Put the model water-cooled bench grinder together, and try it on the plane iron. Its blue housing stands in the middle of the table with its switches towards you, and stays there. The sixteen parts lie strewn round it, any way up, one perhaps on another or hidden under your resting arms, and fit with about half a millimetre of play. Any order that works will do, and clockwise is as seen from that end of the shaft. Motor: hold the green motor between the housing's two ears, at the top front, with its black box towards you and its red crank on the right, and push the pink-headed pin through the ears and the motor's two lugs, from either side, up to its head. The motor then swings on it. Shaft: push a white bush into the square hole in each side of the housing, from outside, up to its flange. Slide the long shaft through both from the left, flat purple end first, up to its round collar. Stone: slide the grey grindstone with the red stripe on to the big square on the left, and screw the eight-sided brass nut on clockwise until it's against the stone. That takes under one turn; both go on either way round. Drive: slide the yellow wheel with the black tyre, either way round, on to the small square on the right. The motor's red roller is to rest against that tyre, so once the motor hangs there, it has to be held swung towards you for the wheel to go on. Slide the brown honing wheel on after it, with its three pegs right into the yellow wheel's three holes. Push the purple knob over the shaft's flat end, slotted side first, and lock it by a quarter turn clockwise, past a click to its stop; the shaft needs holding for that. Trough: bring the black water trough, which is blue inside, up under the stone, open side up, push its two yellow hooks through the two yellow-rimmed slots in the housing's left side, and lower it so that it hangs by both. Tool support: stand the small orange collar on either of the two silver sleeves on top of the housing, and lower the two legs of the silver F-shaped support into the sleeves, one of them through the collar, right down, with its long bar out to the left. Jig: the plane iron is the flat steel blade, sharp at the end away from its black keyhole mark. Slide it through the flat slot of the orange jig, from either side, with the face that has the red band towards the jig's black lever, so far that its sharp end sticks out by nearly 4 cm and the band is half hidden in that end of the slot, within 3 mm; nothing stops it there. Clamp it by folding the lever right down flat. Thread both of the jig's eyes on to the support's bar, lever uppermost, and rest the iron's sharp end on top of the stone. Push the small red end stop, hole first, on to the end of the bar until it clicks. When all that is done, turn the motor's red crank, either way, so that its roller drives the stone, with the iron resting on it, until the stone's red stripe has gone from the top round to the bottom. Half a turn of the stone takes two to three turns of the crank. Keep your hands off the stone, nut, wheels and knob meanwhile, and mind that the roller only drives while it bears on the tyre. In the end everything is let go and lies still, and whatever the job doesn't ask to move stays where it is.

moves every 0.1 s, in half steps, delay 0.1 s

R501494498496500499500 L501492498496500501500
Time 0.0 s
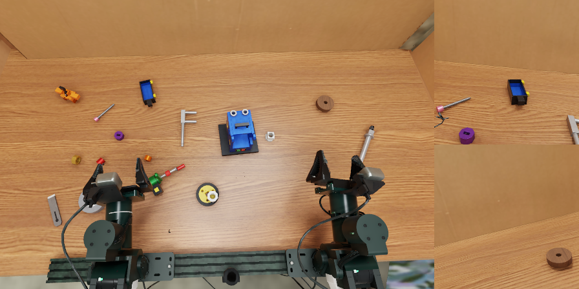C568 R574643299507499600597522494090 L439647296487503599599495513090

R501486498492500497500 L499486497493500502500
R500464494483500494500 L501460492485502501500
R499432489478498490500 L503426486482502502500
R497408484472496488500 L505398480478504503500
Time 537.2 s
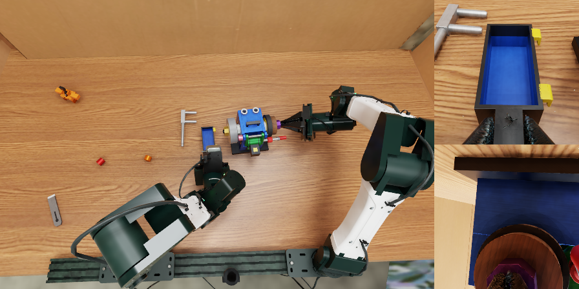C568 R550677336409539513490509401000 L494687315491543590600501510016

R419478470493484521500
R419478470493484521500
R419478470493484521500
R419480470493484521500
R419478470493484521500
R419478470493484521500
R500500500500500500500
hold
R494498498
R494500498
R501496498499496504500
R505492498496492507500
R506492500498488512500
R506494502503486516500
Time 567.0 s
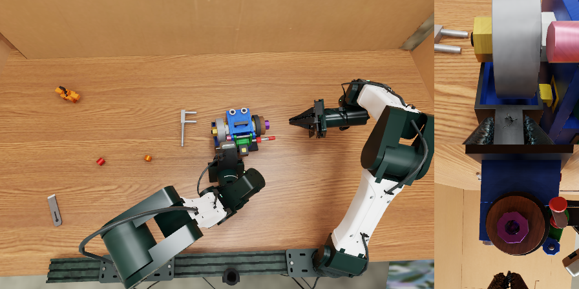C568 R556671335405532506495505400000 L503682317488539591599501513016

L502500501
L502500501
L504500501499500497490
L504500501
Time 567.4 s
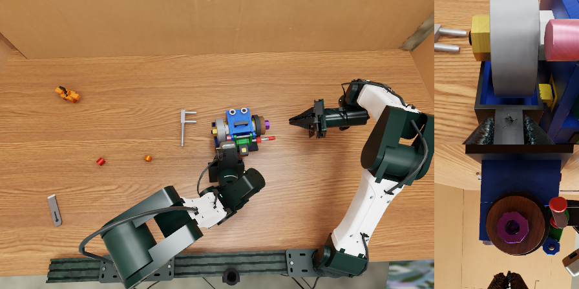C568 R556671335405532506495505400000 L503682317488539591599501513016

L506498502
L508498503
L508498503
L510498501
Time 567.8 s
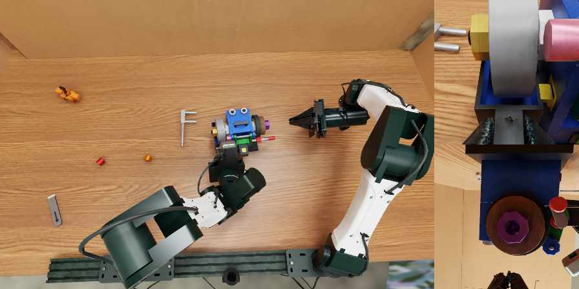C568 R556671335405532506495505400000 L504682317488540591599501513016

L512498502
L512498502
L510498501
L510498501
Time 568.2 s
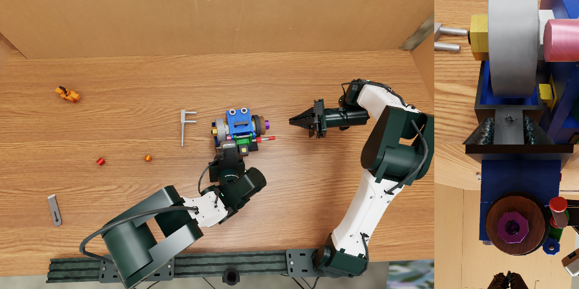C568 R556671335405532506495505400000 L504682317487540591599502514016

L510498501
L508498503
L508498503
L508498503
L508498503
L508498503
L506498502
L506498502
L506498502
L506498502
L506498502
L504498501
L504498501
L504498501
L504498501
L506496502
L506494502
L506490502501502496490
L506488502
L506488500
L506490500
L506488502
L506488502
L506488502
L506488500
L506488500
L506488502
L506488502
L506490502
L506490500
L506488500
L506488502
L506486500
L504484499
L504482499
L504480499503502497490
L504480499
L504480499
L504480499
L504480499
L504480499
L504482499
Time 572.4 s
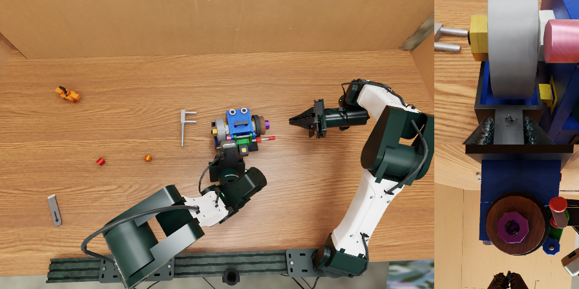C568 R556671335405532506495505400000 L504682317486540591599502514016

L504484499
L504488499
L504486499
L504488501
L504486499
L504488499
L502488501
L502488501
L502488501
L502488501
L502488501
L504488499
L506490500
L508490501506500496490
L510490501506500496490
L510492501505500498490
L515494501506500496490
L516496501506500496490
L516496501506500496490
L516496501506500496490
L516496501506500496490
L516496501506500496490
L516496501506500496490
L516496501506500496490
L516496501506500496490
L516496501505500498490
L516496501506500496490
L516496501506500496490
L516496501506500496490
L516498501505500498490
L516498501505500498490
L516496501506500496490
L516498501506500496490
L516500501506500496490
L514502503505500498490
L511504504505498498490
L511506504505498498490
L511506504505500498490
L511506506
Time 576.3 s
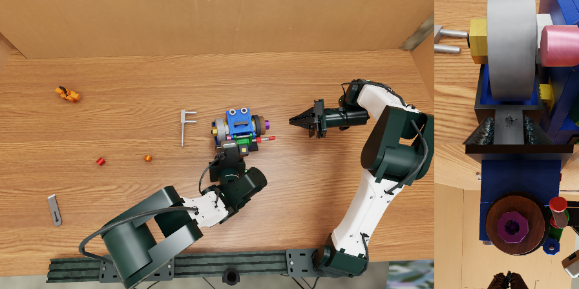C568 R556671335405532506495505400000 L504681317487539591599502514016

L509506505
L509506503
L509506503
L509506505
